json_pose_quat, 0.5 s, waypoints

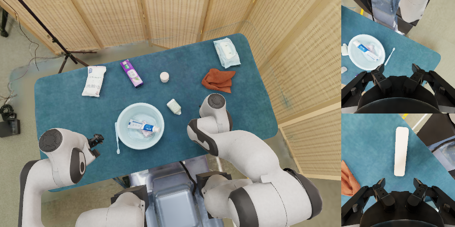R 370 -238 114, -2 1 -100, -72 69 2, 85. L 304 309 294, 1 0 -100, -47 88 0, 85. Camera 169 -19 1227, 23 -4 -97, -19 -98 0
{"right": {"position": [0.370, -0.238, 0.114], "rotation": [0.006, 0.393, -0.920, -0.006], "gripper": 0.085}, "left": {"position": [0.304, 0.309, 0.294], "rotation": [0.002, -0.241, 0.970, -0.002], "gripper": 0.085}}

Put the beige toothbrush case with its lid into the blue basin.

{"right": {"position": [0.330, -0.285, 0.112], "rotation": [0.001, 0.361, -0.933, 0.001]}}
